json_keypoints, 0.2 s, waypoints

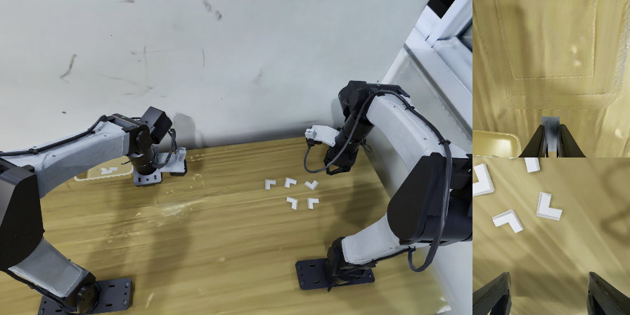R 260 -341 139, -2 0 -100, 84 -54 -2, 56. L 285 165 75, 12 3 -99, -99 -11 -12, 10. Camera -79 3 729, 54 -11 -84, -10 -99 6
{"right": {"points": [262.7, -340.5, 259.1, 228.0, -320.4, 139.8, 291.7, -361.0, 138.4]}, "left": {"points": [270.6, 161.4, 193.6, 270.4, 163.5, 72.7, 300.0, 166.9, 76.4]}}

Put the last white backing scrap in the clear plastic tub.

{"right": {"points": [262.6, -340.4, 259.0, 227.8, -320.3, 139.8, 291.8, -360.9, 138.3]}, "left": {"points": [293.4, 231.0, 209.3, 307.9, 233.8, 89.5, 333.0, 235.4, 95.3]}}
